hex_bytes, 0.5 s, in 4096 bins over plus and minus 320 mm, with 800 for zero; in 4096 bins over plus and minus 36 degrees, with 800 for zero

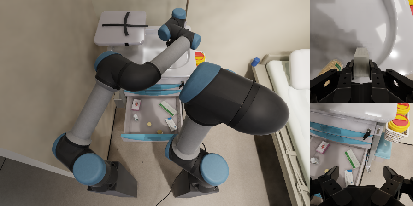R 207 864 542, -16 79 60, 97 0 25, 85. L 119 844 885, 0 100 0, 86 0 -50, 24. Camera 938, -2 86 51, 100 2 0

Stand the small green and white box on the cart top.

800800800800800800001803802828800800800FF5
